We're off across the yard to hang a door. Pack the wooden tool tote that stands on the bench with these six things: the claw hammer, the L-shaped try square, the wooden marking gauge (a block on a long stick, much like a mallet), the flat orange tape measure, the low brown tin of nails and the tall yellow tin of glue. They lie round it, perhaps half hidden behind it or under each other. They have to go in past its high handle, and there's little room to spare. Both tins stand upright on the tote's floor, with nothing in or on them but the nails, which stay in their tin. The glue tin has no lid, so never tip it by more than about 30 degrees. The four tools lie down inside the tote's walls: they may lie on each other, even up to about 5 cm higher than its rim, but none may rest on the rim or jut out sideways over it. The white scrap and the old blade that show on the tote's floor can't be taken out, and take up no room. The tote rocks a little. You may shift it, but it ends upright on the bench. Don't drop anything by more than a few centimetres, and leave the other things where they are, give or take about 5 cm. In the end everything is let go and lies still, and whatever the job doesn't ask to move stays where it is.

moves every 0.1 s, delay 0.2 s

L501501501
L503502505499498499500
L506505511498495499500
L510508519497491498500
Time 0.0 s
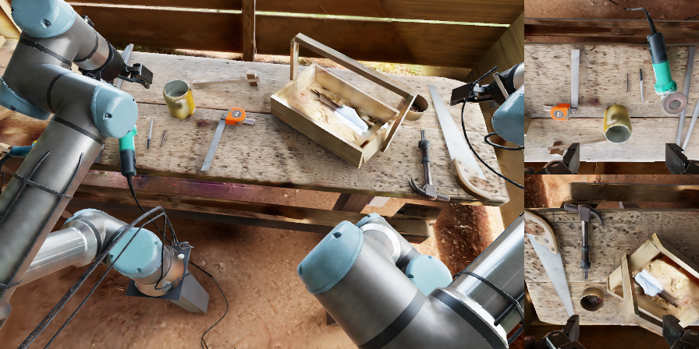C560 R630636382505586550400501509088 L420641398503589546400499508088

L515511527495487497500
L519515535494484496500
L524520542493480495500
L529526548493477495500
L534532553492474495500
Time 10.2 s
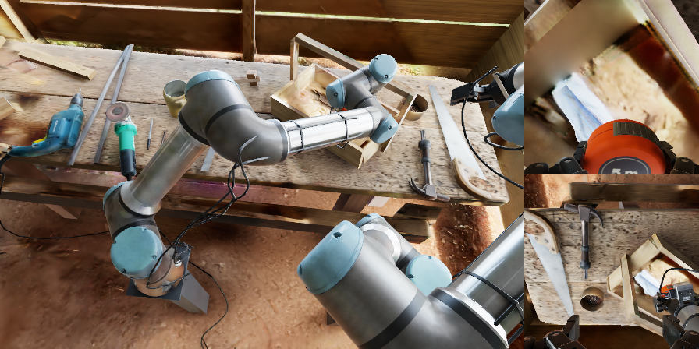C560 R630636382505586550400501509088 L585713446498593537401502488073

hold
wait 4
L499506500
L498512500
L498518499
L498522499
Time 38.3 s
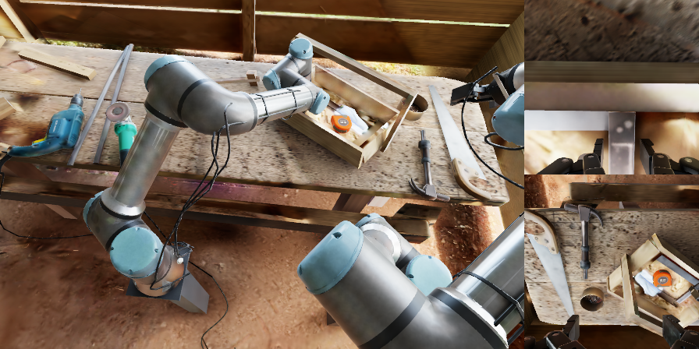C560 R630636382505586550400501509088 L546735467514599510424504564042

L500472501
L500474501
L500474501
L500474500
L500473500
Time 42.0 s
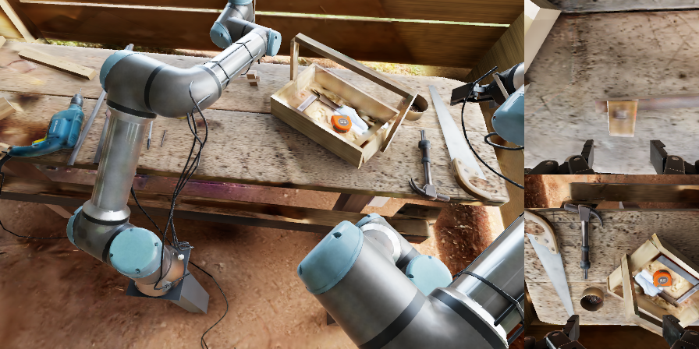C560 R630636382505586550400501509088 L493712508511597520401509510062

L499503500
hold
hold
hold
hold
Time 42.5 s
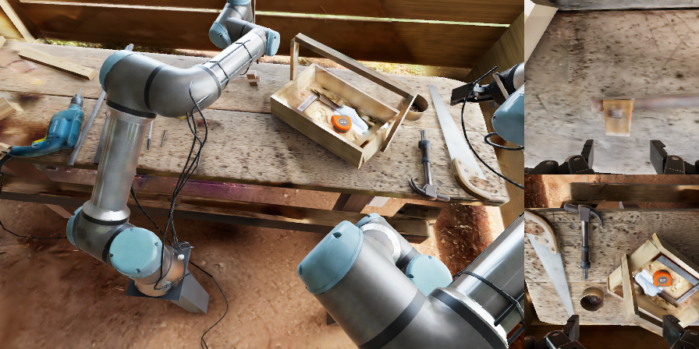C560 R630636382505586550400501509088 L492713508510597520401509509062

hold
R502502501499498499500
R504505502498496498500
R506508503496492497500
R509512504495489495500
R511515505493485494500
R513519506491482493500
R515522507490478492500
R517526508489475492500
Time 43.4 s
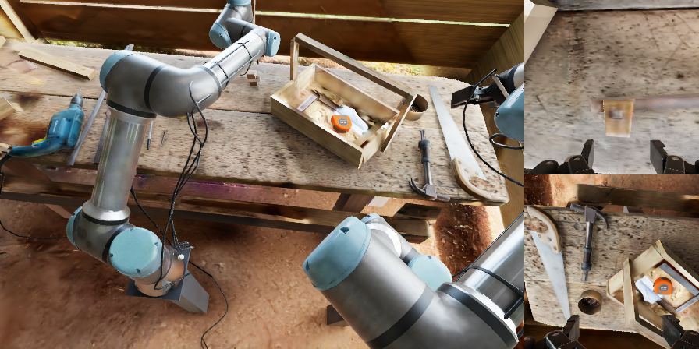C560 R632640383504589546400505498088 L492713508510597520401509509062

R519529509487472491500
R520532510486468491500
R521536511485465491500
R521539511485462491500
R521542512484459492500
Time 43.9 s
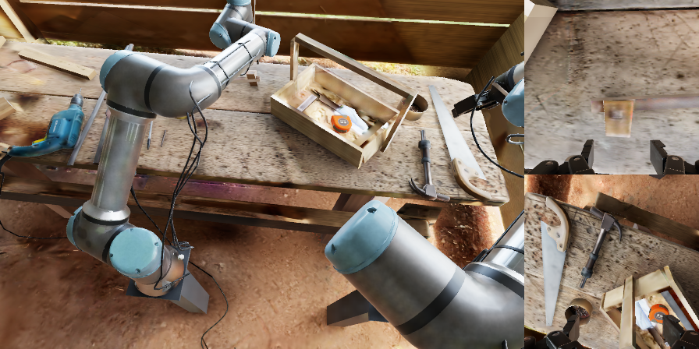C560 R637648385500594534406511469088 L492713508510597520401509509062

R521545512484457493500
R521547512483454494500
R520550511483452495500
R520552511483450496500
R519554511483449498500
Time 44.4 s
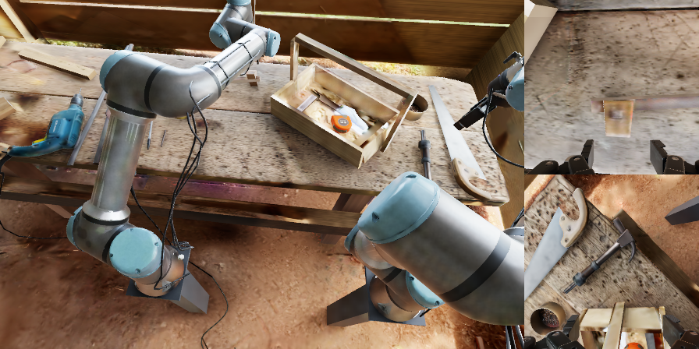C560 R644661388496599517429509430088 L492713508510597520401509509062

R518555510483448500500
R517556510483447502500
R516557509483446503500
R515557509483446505500
R513557508483446507500
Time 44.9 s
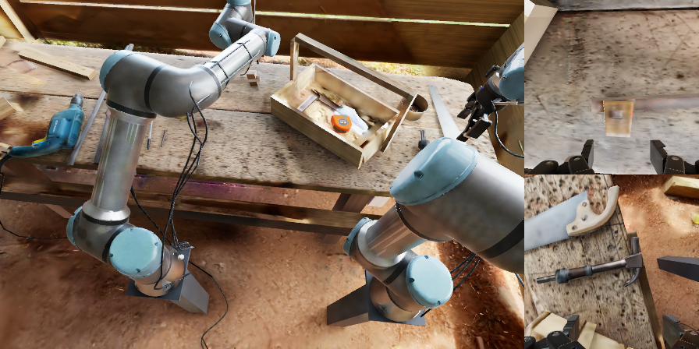C560 R650680391493600493481492402088 L492713508510597520401509509062

R512557507483446509500
R511557506483447510500
R510556505483448512500
R508555505483450513500
R507553504484452514500
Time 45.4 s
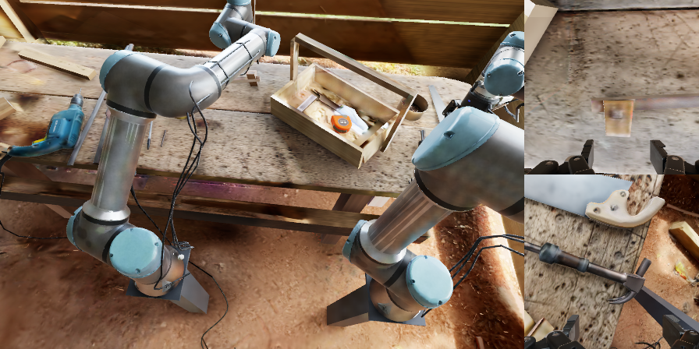C560 R653695393493596474532477408088 L492713508510597520401509509062

R506552503484454515500
R505549502485456515500
R505547502485459515500
R504543501486462515500
R503540501487465515500
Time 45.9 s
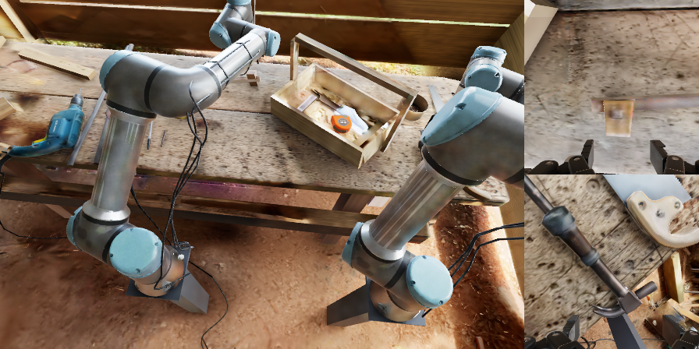C560 R656712394496589455577474442088 L492713508510597520401509509062

R503536500488469514500
R502533500489472513500
R502528500490476511500
R501524500492480510500
R501519500494485508500
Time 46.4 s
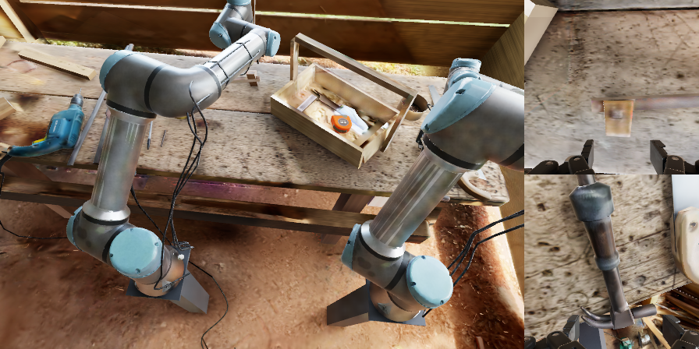C560 R656722394500583445593480470088 L492713508510597520401509509062

R501514500495489506500
R500509500497493504500
R500505500498496502500
R500502500
hold
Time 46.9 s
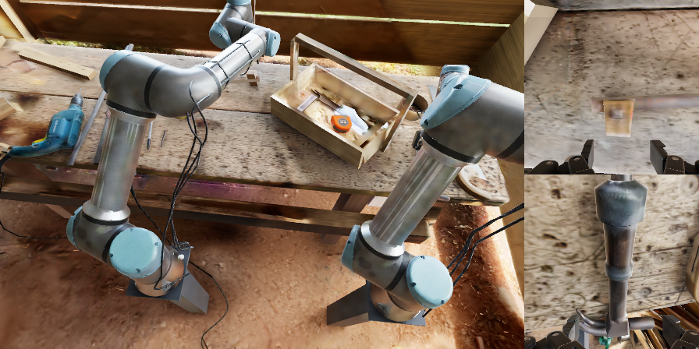C560 R656726394501580440598486483088 L492713508510597520401509509062

hold
hold
R501506501500500500460
R502512501500500500460
R503518501500500500460
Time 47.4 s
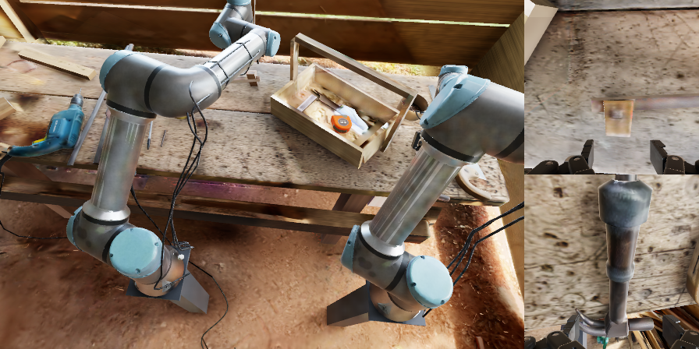C560 R656727394502580440598486484088 L492713508510597520401509509062

R503522500
R503524499500500500476
R503524499500500500490
R503523499
R503522499
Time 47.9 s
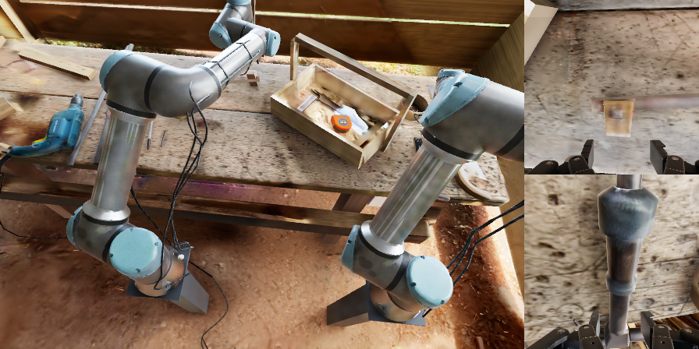C560 R657732394502580440598486485048 L492713508510597520401509509062

R503518499
R502514499500501500493
R502511499500501500493
R501508499500501500485
R501506499500500500485
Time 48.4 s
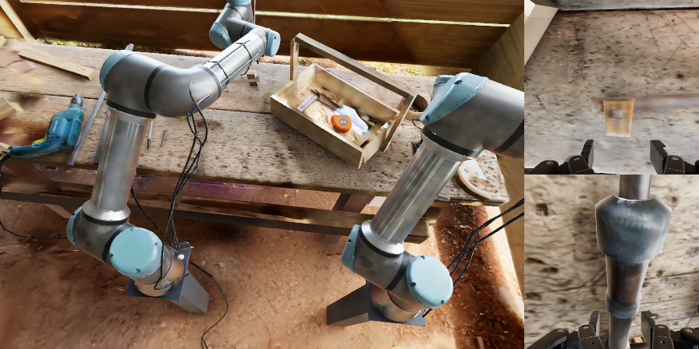C560 R658738394502580440598486485048 L492713508510597520401509509062

R500504499500500500460
R500503499500500500460
R500501499500500500467
R500499499500500500468
R499498499500501500475
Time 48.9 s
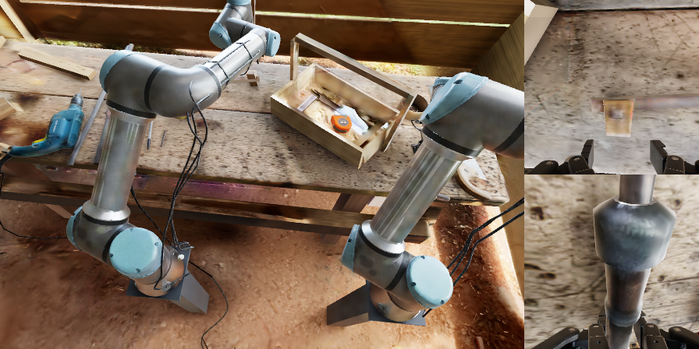C560 R658739394502580440598486485025 L492713508510597520401509509062

R499497499500501500475
R499491499500501500475
R499485499
R500480500
R501475501
R501475501
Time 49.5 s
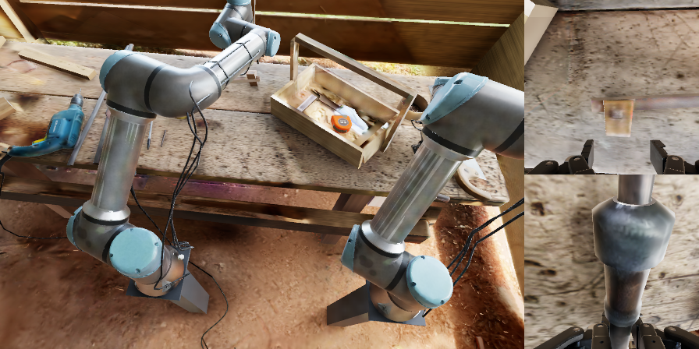C560 R658737394502580439598486485025 L492713508510597520401509509062

R501480501
R501486501
R501491501
R501494501
R501496501
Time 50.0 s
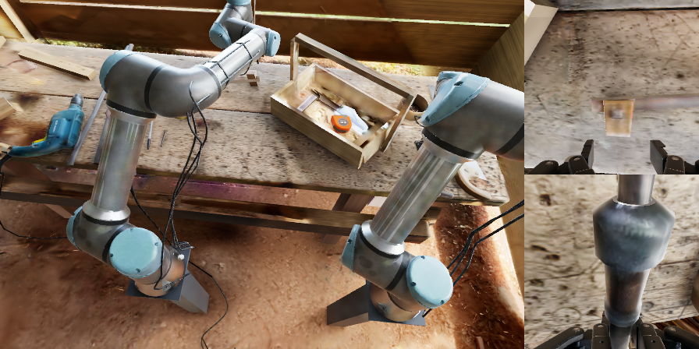C560 R658732394502580439598486485025 L492713508510597520401509509062

hold
hold
hold
hold
hold
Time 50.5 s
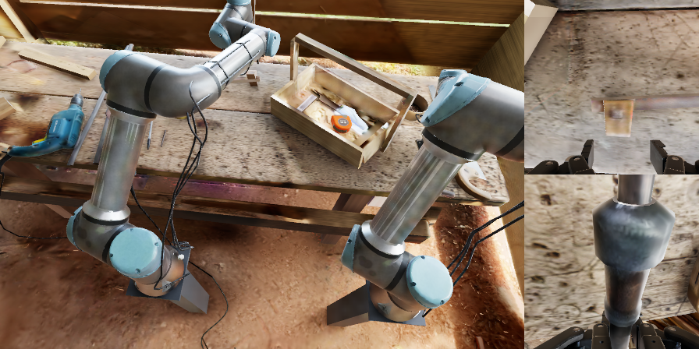C560 R658731394502580440598486484025 L492713508510597520401509509062

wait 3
R499502499
R499502499
R497500499500500500490
R492494499502503498490
R484486499504508496490
R474475498507513494490
R463465497509519491490
R452457494511525490490
R443450492513530488490
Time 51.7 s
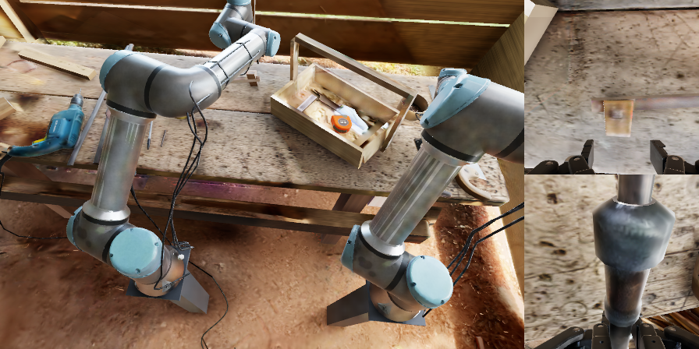C560 R654728394500582443596483476025 L492713508510597520401509509062

R435446488514534488490
R429443485515537488490
R424443481515539489490
R422443478514541491490
R421446475513541493490
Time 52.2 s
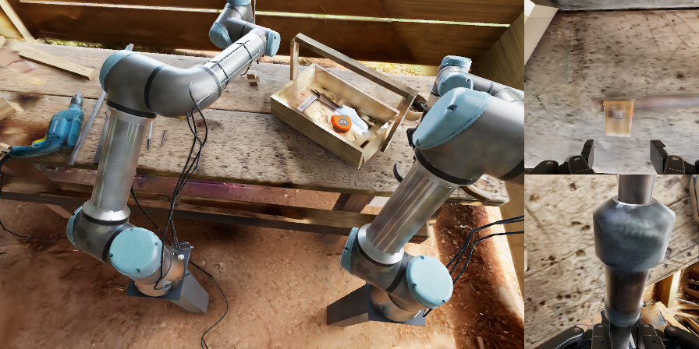C560 R633711391493590457577477440025 L492713508510597520401509509062

R422449473512541495490
R425454471511539496490
R430459471510537498490
R437464472508533499490
R446470475507529500490
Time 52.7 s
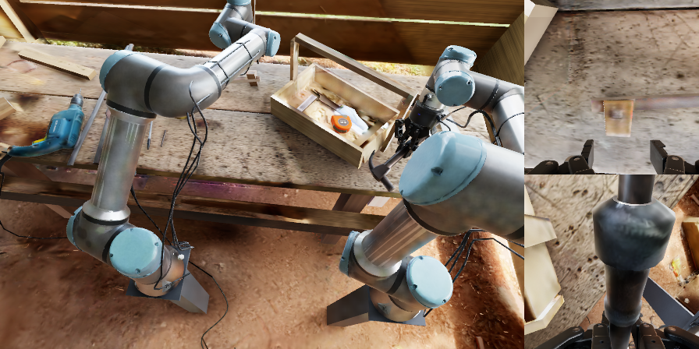C560 R612697385485595471547481414025 L492713508510597520401509509062

R456477479505524501490
R468483484504517501490
R479489490502511501490
R488493494501506500490
R494496497501503500490
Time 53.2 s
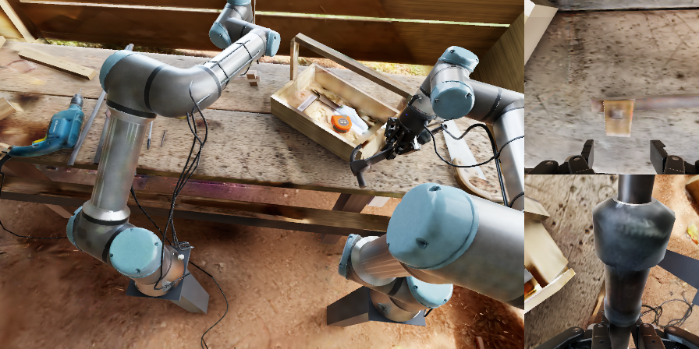C560 R598690379479596481524487404025 L492713508510597520401509509062

R497498499
R498498499
hold
hold
hold
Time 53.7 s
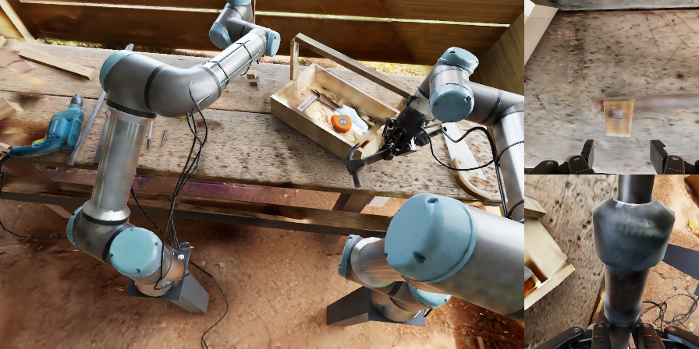C560 R597689378479596483521487403025 L492713508510597520401509509062

R500500502
R499502507501503500490
R498505516502506500490
R495509526503511499490
R493512536504515499490
R489515546505520499490
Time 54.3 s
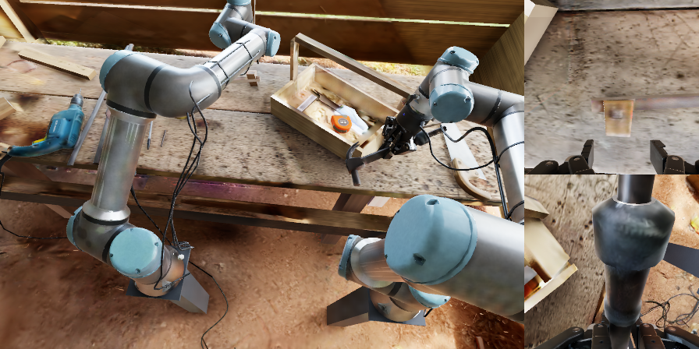C560 R596689380478596485518489402025 L492713508510597520401509509062

R486518555505523500490
R482520562506527501490
R478522569507530502490
R474523573508532504490
R469524576508534506490
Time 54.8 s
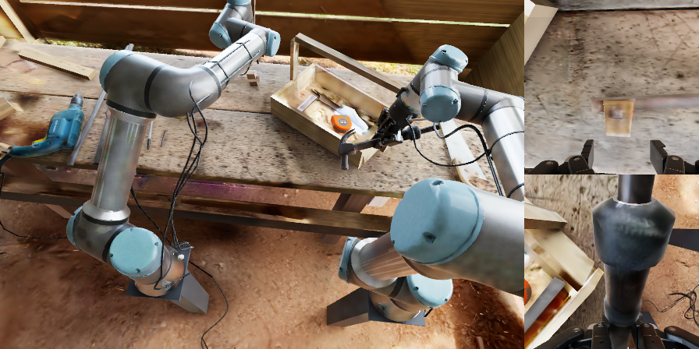C560 R593694395477597495495494400025 L492713508510597520401509509062

R465524576508535508490
R460524576507535510490
R457523573506535512490
R453523570505534514490
R451522566504533515490
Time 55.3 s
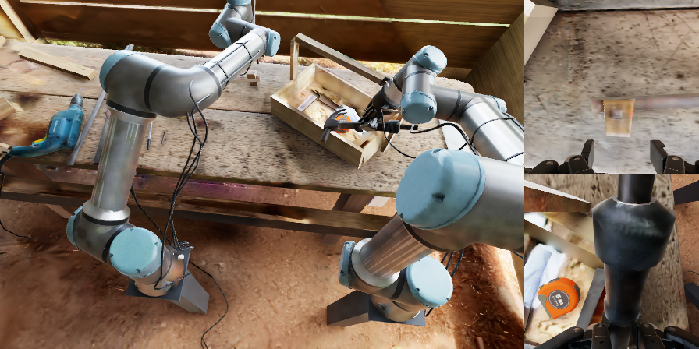C560 R584701418472595513460501408025 L492713508510597520401509509062

R450521560504532517490
R450519554503530517490
R450518548502527518490
R452516541501524518490
R455515535500521517490
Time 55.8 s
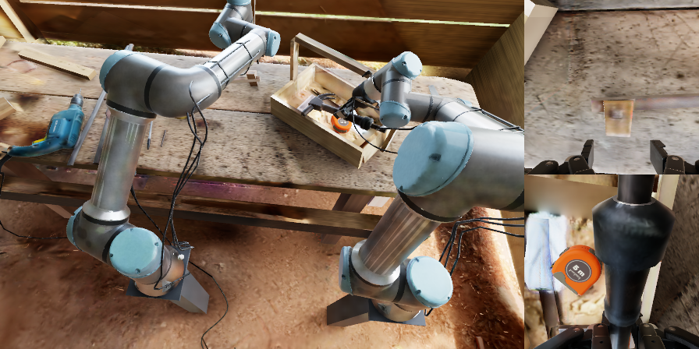C560 R569708437464589529432496427025 L492713508510597520401509509062

R460513529500518516490
R465511523499515513490
R472509518499512511490
R480507512499509508490
R487505508500506505490
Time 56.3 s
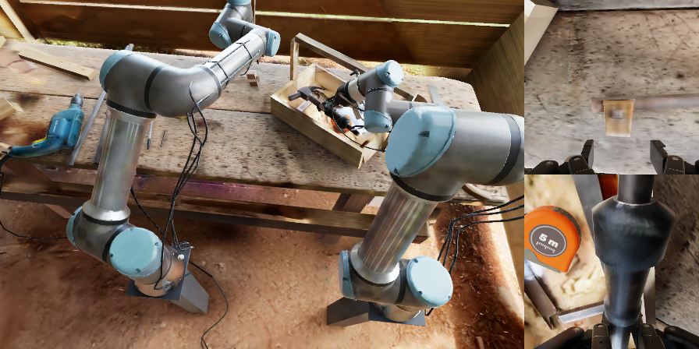C560 R557711447456582537420484442025 L492713508510597520401509509062

R493503505500503503490
R496502503
R498502502
R499502501
hold
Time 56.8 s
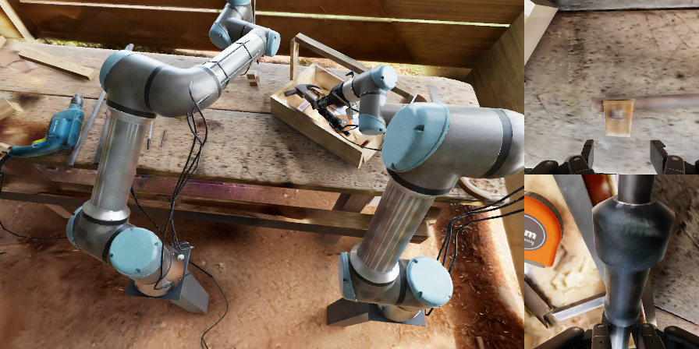C560 R554712449455580539418481445025 L492713508510597520401509509062

hold
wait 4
R503504503
R506508506
R509512510500500501490
R510514512
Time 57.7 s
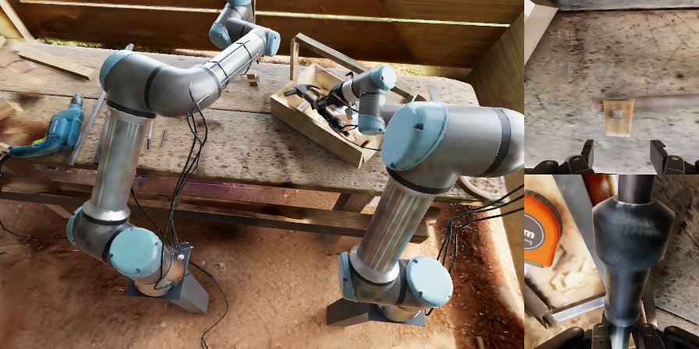C560 R554713449454580539419480445025 L492713508510597520401509509062

R510514512
R509515511501500502490
R508516510
R507518508
R505520507
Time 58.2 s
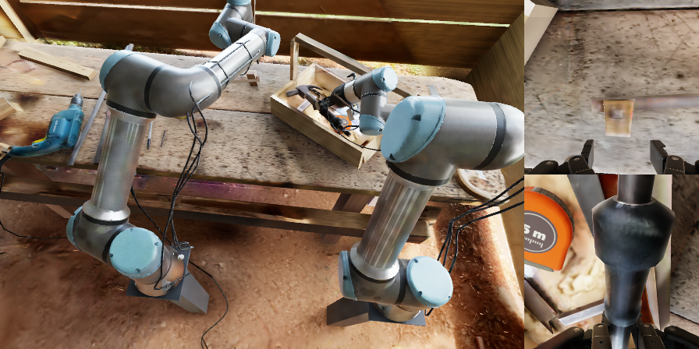C560 R557718453453579540419480445025 L492713508510597520401509509062

R504522506
R503524504
R502524503
R501525501
R500524500
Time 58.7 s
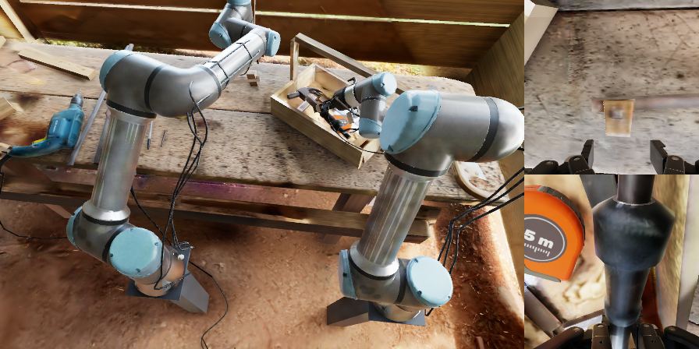C560 R558723454453579540419479445025 L492713508510597520401509509062

R500520499
R500516499
R500511499500500501515
R500508499500500501515
R500505499500500501515
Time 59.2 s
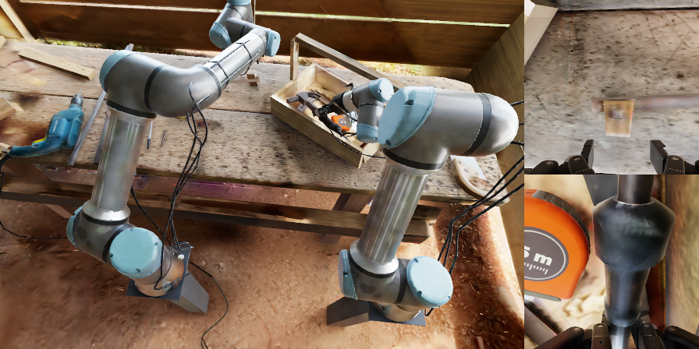C560 R559729455453579540419479445025 L492713508510597520401509509062

R500503499500500500515
R500497498499500500508
R500491498
R500485498
R500479499
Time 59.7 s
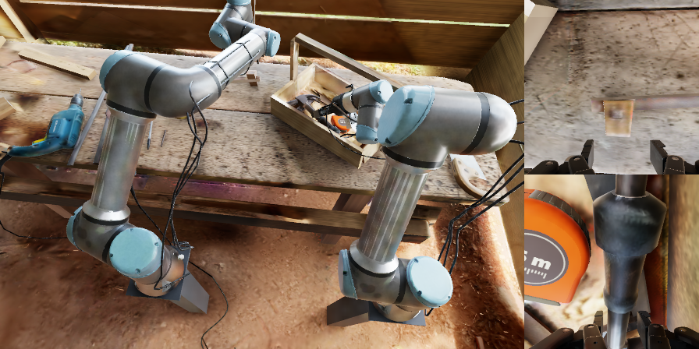C560 R558730454452578540419479445040 L492713508510597520401509509062

R500476500
R500475499
R500474499
R500474499
R499474499
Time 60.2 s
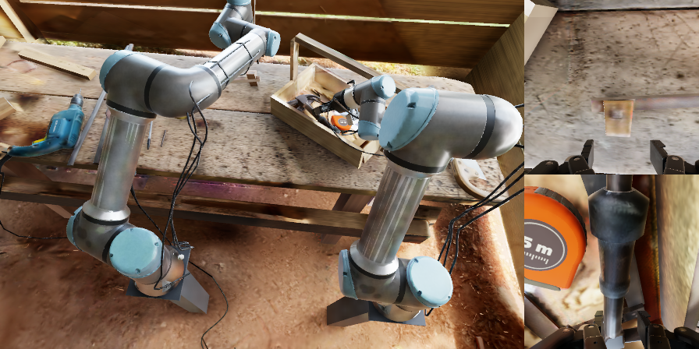C560 R558724454452578540419478445040 L492713508510597520401509509062

R499474498
R498474497
R497474496
R497475496
R496476495
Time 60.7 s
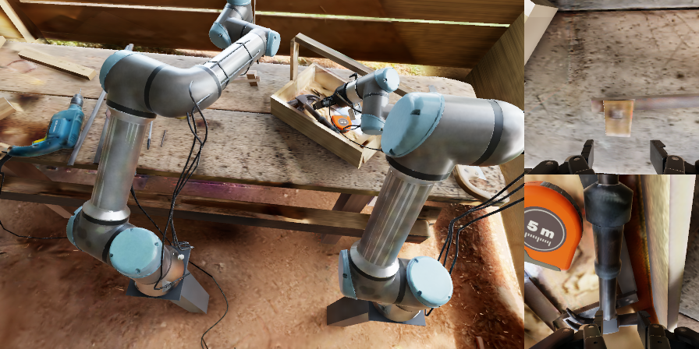C560 R558716454452578540419479445040 L492713508510597520401509509062

R495476494
R495476493
R494476492
R494476492
R494476492
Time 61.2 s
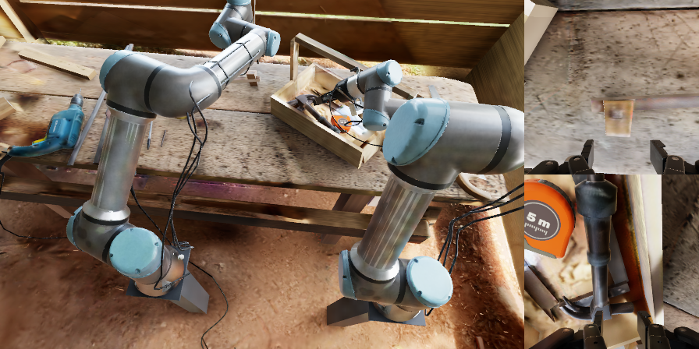C560 R557709452452578540419479445040 L492713508510597520401509509062

R494477492
R493478491
R492478490
R491478489
R491478489
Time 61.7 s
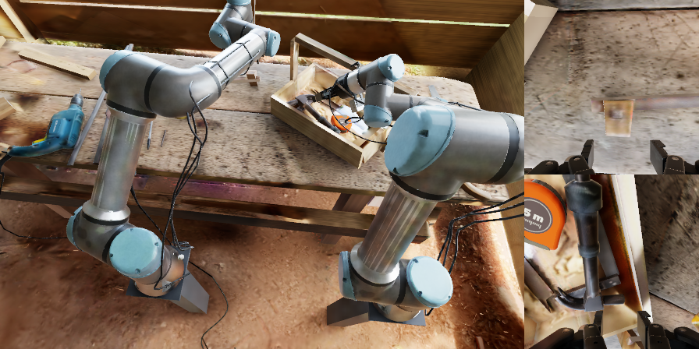C560 R555703450452578540419479445040 L492713508510597520401509509062

R491479488
R491479488
R491480488
R491481488
R491481488
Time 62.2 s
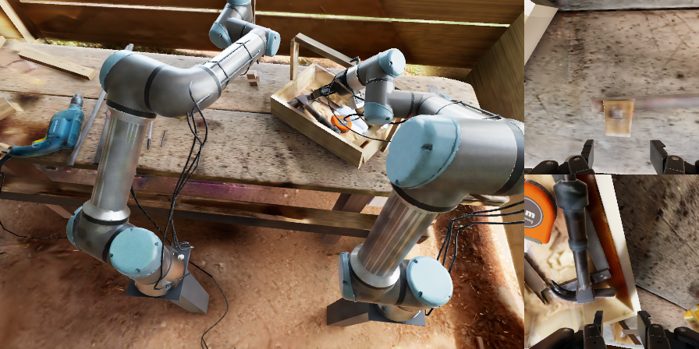C560 R552696447452578540419479445040 L492713508510597520401509509062

R491482487
R493486489
R495490492
R497494495
R498497497
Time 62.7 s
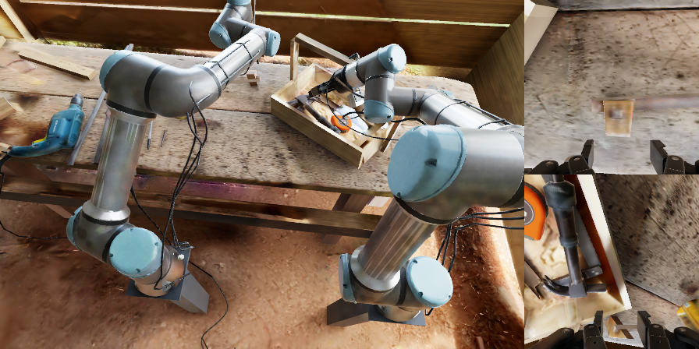C560 R549691444452578540419479445040 L492713508510597520401509509062

R499499498
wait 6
R509495500500501500500
R534480501501505498500
R570459498501510496500
R611435489502517494500
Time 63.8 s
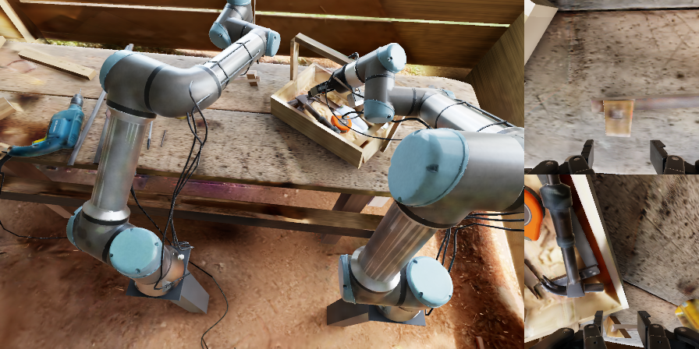C560 R551689443453579540418479446040 L492713508510597520401509509062

R598443488501515494500
R622428472501520493500
R591446475501515494500
R613432455500520493500
R585448462500515494500
